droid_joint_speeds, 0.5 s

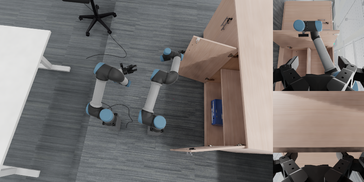R joints -192 -17 39 -21 148 -90, 866 -502 508, 35 -94 -1, -1 0 -100, 85. L joints -196 -42 117 -255 -139 -90, 543 39 638, 43 -90 0, 0 0 100, 85. Camera -249 -66 2183, 33 4 -94, 13 -99 0

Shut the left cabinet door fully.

[0.02, -0.28, 0.60, -0.32, 0.20, 0.00, 0.00, 0.00, 0.00, 0.00, 0.00, 0.00, 0.00, 0.00]
